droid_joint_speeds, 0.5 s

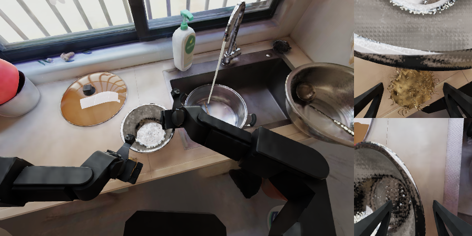R joints -78 20 80 -88 -107 -44 45, 535 25 248, 31 50 -81, 32 -86 -40, 59. L joints 90 -43 -101 130 103 66 -58, 353 163 223, 15 -6 -99, -33 -94 1, 87. Camera 247 -35 811, 47 4 -88, 4 -100 -2

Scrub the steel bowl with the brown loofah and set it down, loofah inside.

[0.00, 0.00, 0.00, 0.00, 0.00, 0.00, 0.00, 0.40, 0.00, 0.00, 0.00, 0.00, -0.01, 0.00, 0.00, 0.12]
